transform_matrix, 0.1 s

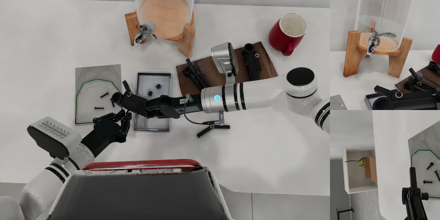R 303 23 142, -2 92 -40, -10 -40 -91, 30. L 296 80 124, 70 -53 -48, -48 -85 23, 13. Camera 105 -15 796, 29 0 -96, -1 -100 0
right matrix: 0.995 -0.099 -0.015 0.303 -0.026 -0.398 0.917 0.023 -0.097 -0.912 -0.398 0.142; gripper: 0.030
left matrix: 0.529 -0.478 0.701 0.296 -0.069 -0.848 -0.526 0.080 0.846 0.230 -0.482 0.124; gripper: 0.013

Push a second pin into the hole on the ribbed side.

right matrix: 0.995 -0.100 -0.015 0.303 -0.026 -0.399 0.917 0.023 -0.097 -0.912 -0.399 0.142; gripper: 0.000
left matrix: 0.533 -0.473 0.702 0.288 -0.069 -0.851 -0.521 0.084 0.843 0.229 -0.486 0.115; gripper: 0.012
